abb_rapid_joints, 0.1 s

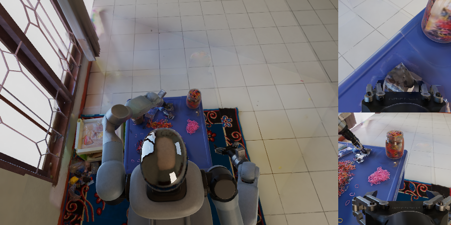R joints -110 77 72 135 17 -33 -38, 299 -342 561, 78 19 -60, 24 -97 0, 104. L joints -22 -83 96 -46 -100 25 9, 673 -37 388, 33 -37 -87, -74 -67 0, 60. Camera -139 -14 1738, 49 -1 -87, -6 -100 -2
T_ROB_R: MoveAbsJ [-110.3,77.1,72.0,134.9,17.2,-33.0,-37.9], vmax, fine, tool0;
T_ROB_R: g_MoveTo 103.6;
T_ROB_L: MoveAbsJ [-21.9,-83.4,95.9,-45.6,-99.6,25.3,9.2], vmax, fine, tool0;
T_ROB_L: g_MoveTo 59.8;

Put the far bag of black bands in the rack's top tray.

T_ROB_L: MoveAbsJ [-21.9,-83.5,95.9,-45.5,-99.6,25.4,9.2], vmax, fine, tool0;
T_ROB_L: g_MoveTo 44.4;
